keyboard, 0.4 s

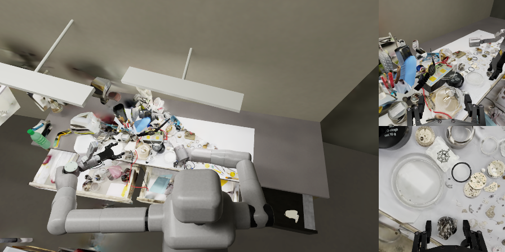R -60 1343 487, -6 99 14, 91 0 41, 53. L -405 1153 507, 73 31 60, 63 0 -77, 68. Camera 1357, 0 87 50, 100 0 0

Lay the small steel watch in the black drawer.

R> x37
